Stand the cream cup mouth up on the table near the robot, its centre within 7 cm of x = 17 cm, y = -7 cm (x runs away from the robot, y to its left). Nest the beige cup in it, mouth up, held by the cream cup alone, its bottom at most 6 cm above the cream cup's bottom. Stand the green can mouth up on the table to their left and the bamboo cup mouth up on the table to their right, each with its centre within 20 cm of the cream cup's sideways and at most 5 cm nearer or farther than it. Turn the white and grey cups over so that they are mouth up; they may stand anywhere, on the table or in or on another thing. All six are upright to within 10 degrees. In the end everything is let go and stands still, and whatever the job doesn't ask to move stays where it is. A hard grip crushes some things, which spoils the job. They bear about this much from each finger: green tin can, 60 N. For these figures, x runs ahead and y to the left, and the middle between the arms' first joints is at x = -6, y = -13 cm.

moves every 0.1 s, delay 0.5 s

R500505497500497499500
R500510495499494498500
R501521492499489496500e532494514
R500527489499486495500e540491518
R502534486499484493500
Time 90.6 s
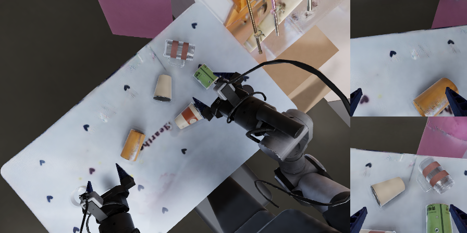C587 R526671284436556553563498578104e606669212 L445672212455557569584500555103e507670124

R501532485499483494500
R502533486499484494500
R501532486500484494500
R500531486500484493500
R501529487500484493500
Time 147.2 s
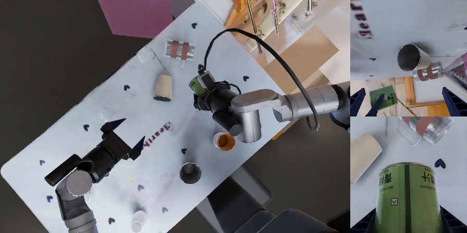C587 R529701285468583545581500558072e612625263 L466697248543572555427491568096e462633151

R488494468491507496490
R487494468491507496490
R488496468492507496490e469492497
R487497468492507496490e470488497
R488498469492506496490
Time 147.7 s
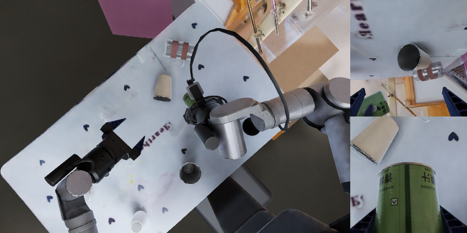C587 R522694267481592535588500547072e595627263 L466697248543572555427491568096e462633151

R488499468491506496490
R488500467491507496490
R488500467491507496490e476490493
R488500467491507497490e479487495
R488500470492507497490
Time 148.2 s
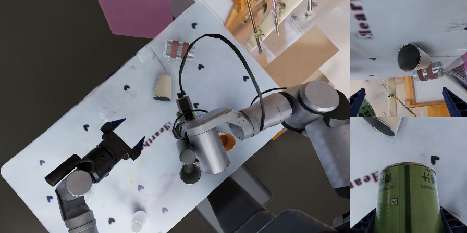C587 R516691252490597523593501537072e581626261 L466697248543572555427491568096e462633151

R488502466491507497490
R488502466490507497490
R488501467490507498490e485495492
R487501467490507498490e486493493
R488502469492507498490
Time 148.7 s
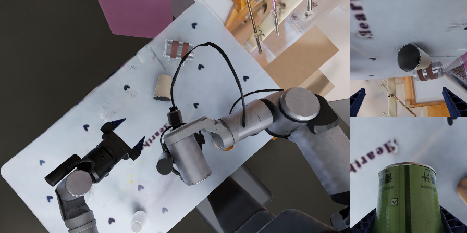C587 R509691235497600508597501525072e569623256 L466697248543572555427491568096e462633151

R488503467491507498490
R488503466490507499490
R488504466490507499490
R489504466490507499490
R489504465490507499490e493505490
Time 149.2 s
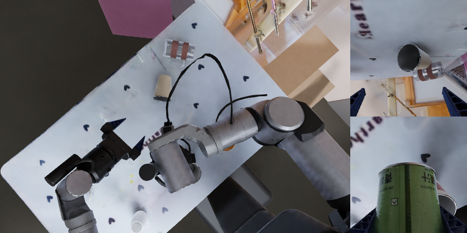C587 R502691216501599489599501512072e561624250 L466697248543572555427491568096e462633151

R489505466490507499490e494506490
R488507468490507499490
R489509466490507500490
R489510467490507500490
R490514469490507500490
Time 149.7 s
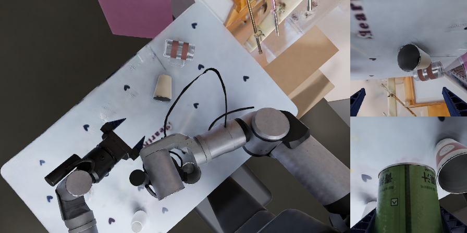C587 R495693199499596472600501500072e556628244 L466697248543572555427491568096e462633151

R490517471490508500490
R492523475490507501490e504514491
R494527478490507501490e505515492
R498530487491507500490
R500529490491507500490
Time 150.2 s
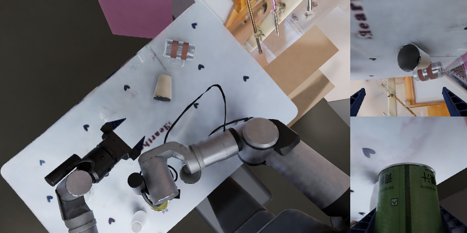C587 R489696184494591458599501489072e554632239 L466697248543572555427491568096e462633151

R501527494491507501490
R501523495491506501490
R501514497494504500490
R501512498496503500490
R501512498497503500490e502502500
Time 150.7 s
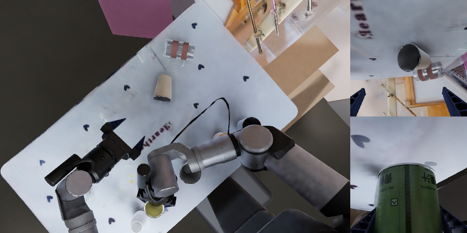C587 R485707174485582445597502477072e557641234 L466697248543572555427491568096e462633151

R502510498497502499490e500499502
R502508501
R501508501
R501508498
R501508498
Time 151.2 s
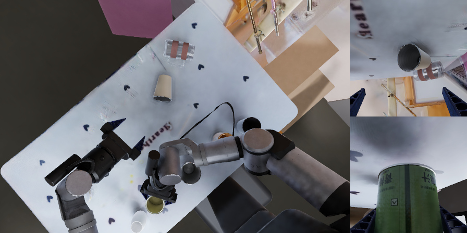C587 R485716172479575438595501469072e561647231 L466697248543572555427491568096e462633151

R501506498
R502505498
R501506498e498497501
R501505498e497496502
R502505501
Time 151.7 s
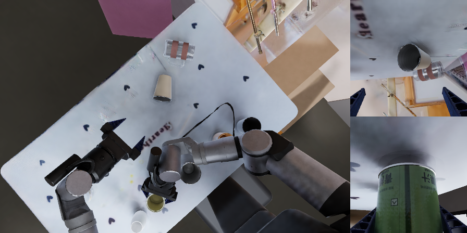C587 R485720173479575437595501469072e561647231 L466697248543572555427491568096e462633151

R502504500
R501503500
R501502499
R501501498
R501500498
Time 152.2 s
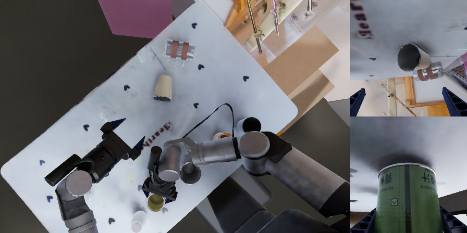C587 R485722172479575437595501469072e560646230 L466697248543572555427491568096e462633151

R501500497
R501500498
hold
hold
hold
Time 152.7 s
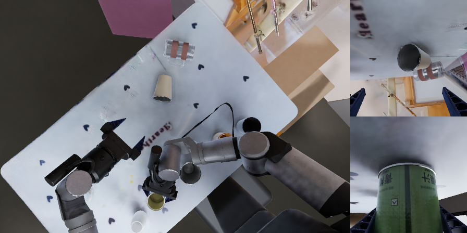C587 R485723173479575437595500468072e560646230 L466697248543572555427491568096e462633151

R500500500500500500526
R500500500500500500526
R502493504500500500522 L504502504500498501505
R504485509 L507504508500497501505
R506476516 L514507511499496501500
R507470518 L516509513499494501500
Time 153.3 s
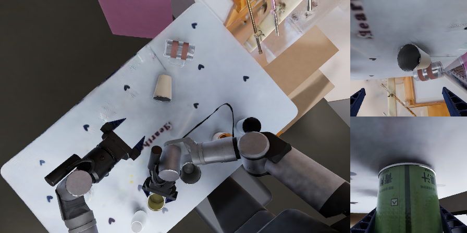C587 R485723172479575437595500468074e560646230 L466697248543572555427491568096e462633151

R506471517 L518509513500496501500
R510472515 L517510512500495501500
R514470516e516484527 L517509514500494501500
R513473515e515485524 L518509513500495501500
R516476514 L518509515500495502500
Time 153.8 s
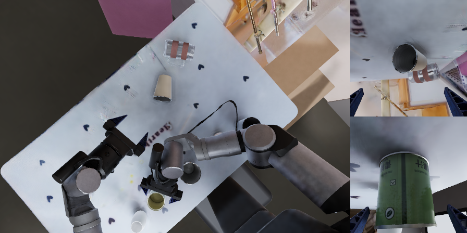C587 R488715177479575437595499468097e564644238 L470699253537573558422490562100e463634151

R522476514 L519509517500493502500
R516484510 L516505513500496501500
R518489509 L515505511500496501500
R525488514 L513507514500492502500
R529490518 L520508514499492502500e512508510
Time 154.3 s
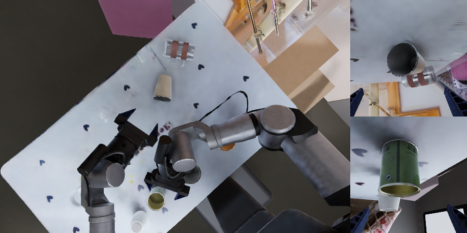C587 R495701185479575437595499468097e572638250 L477704260529574561416489553100e465636153

R530492516 L518506514499493502500e513510510
R531495517 L514505511500492501500
R531497518e535500506 L510505507500491501500
R531498518e535500504 L509505504499492501500
R530499518 L509504503499492501500
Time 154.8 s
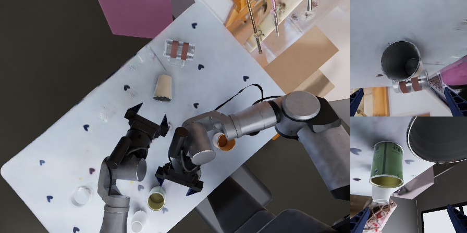C587 R506695192479575437595500468097e584634257 L484708268518575563410486542100e469638157

R530500518 L506503504499492501500
R531501517 L507503504499492501500
R531502517 L505502504499492501500
R531502518 L506503503499492501500
R528503516 L505502502499495501500
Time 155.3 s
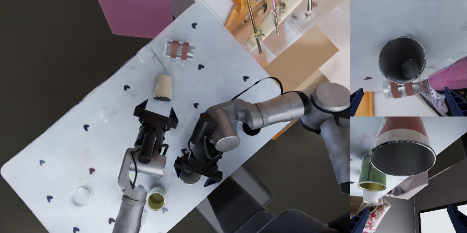C587 R521693200479575437595500468097e599632261 L488709272507576565405484528100e474642160

R524504515 L505503501499497500500
R521506513
R519506512e518500495
R511504508e512502496 L498501499
R508504507
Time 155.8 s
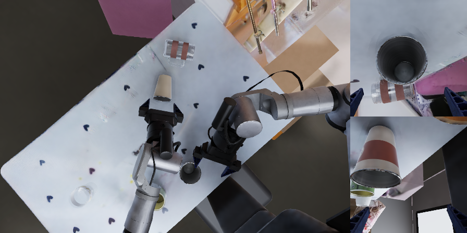C587 R536694209479574437595500468097e614628262 L491710274495577563403482515100e479645163

R509505508
R507504506
R505503505
R505502505
R506503505
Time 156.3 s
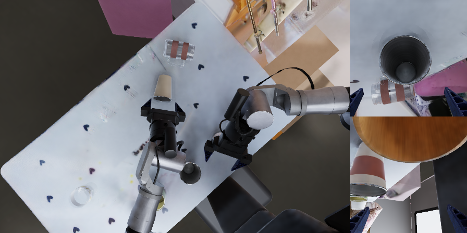C587 R545696213479574436595500469097e622626261 L491711274494578563402482513100e481646164

R505503505
R503502504 Le496496501
R504502504 Le496495501
R505502505 L501498501
R504502504 L502499501
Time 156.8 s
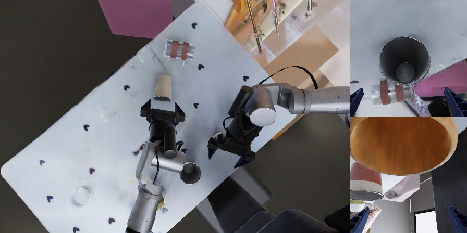C587 R548698215479574437595500469097e625626260 L491711274494578563402482513100e481645164

R502502504
R502502503
R502501503
R501500502
R500500502
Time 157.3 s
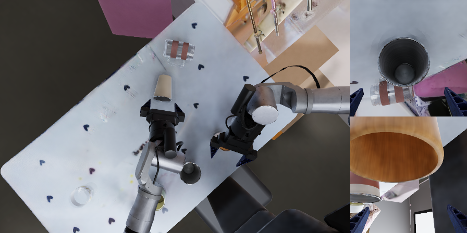C587 R550699217479574437595500468097e626625260 L491711274494578563402482513100e480645164

hold
hold
hold
hold
hold
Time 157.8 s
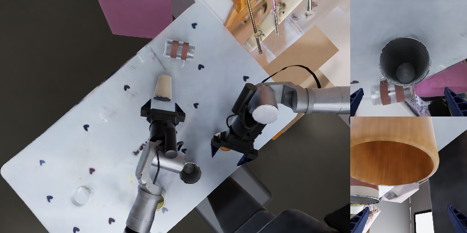C587 R551699217479575437595500468097e626625260 L491711274494578563402482513100e481645166

L499505503501501500500
L499511507
L497521512
L497527517
L495519510499500500500
L494516507
L495517511
L498513507
L494509503
L497508504
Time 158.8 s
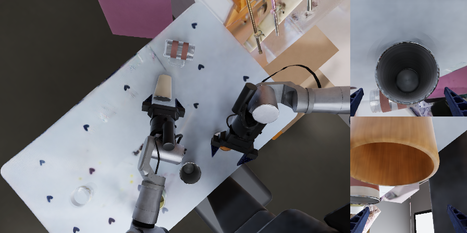C587 R551699217479575437595500468097e626625260 L491719280496577564402483514100e487644171

L499505502500500501460
L497502500499500501460
L499501499499500500460
L500502499500500500460
L500502499500500500460
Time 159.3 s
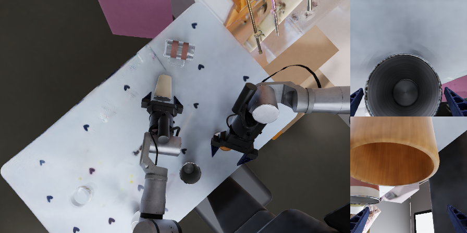C587 R551699217479575437595500468097e626625260 L490724284496577564403483514100e493643176

L500502499500500500460
L500494498
L500486498
L501481501
L504482502e486492498
